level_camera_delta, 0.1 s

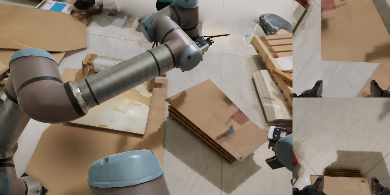R 447 673 185, 1 99 11, -84 7 -53, 87. L 193 643 561, 24 97 -2, -85 20 -48, 87. Camera 900, 0 85 53, 100 0 0

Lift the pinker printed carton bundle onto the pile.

done
